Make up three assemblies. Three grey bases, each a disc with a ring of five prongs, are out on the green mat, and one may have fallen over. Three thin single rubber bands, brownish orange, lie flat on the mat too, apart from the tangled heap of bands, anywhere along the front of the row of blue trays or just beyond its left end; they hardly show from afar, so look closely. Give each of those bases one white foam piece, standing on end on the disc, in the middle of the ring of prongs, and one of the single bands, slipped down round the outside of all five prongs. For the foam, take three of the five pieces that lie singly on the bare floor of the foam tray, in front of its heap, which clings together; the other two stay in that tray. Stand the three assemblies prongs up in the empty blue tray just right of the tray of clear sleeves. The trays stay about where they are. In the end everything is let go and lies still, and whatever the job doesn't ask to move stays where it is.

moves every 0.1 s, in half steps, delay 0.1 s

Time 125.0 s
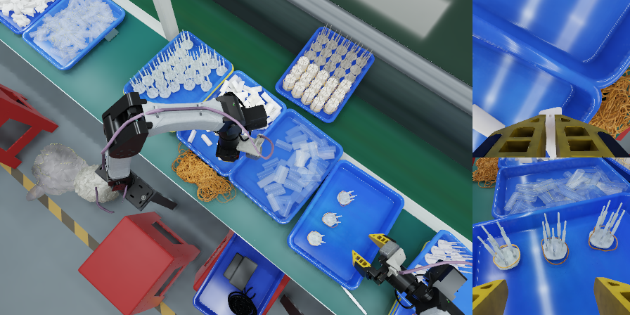C575 R590709247440542568575498566062 L500724308499598478489478403005

L505480504502500493500
L502492503
hold
hold
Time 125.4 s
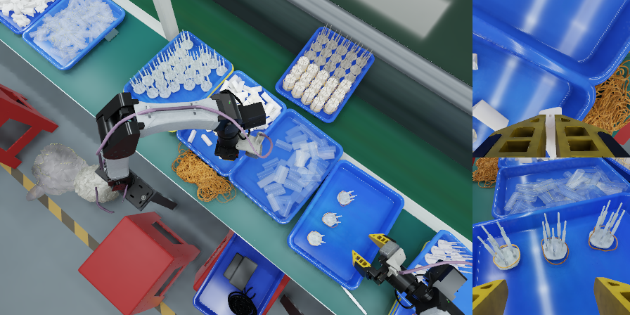C575 R590709247440542568575498566062 L500721309503598479488480403005

hold
L524490482495504486500
L545480463489510473500
L543480465491510474500
L554474452487512467500
L559472443485514464500
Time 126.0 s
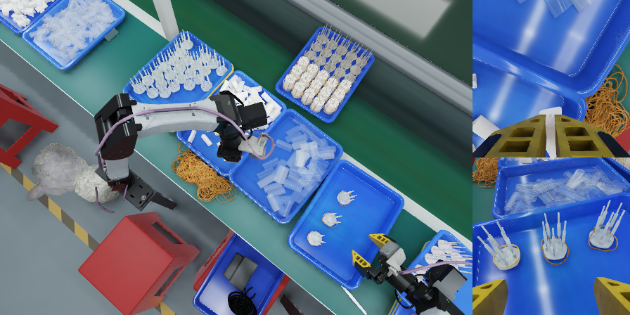C575 R590709247440542568575498566062 L504718306511596476483478404005

L547480452487512470500
L553478447486512465500
L559476445485514464500
L548482454487510470500
